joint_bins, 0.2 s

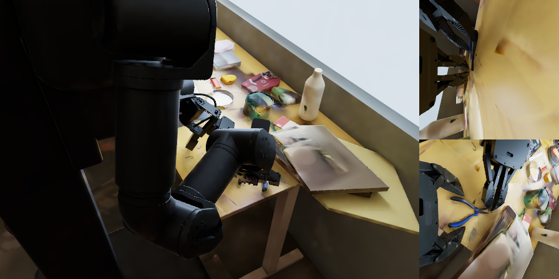R joints 12 -20 28 -115 14 57 27, 306 -85 -5, 33 37 -87, 74 -67 0, 91. L joints -38 38 -104 -92 -125 12 -31, 356 -23 25, 62 -56 -54, 64 76 -6, 7. Camera -119 -624 783, 33 66 -68, 89 -45 0

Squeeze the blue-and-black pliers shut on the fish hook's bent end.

128 128 128 128 128 128 128 242 129 127 128 130 128 129 129 0
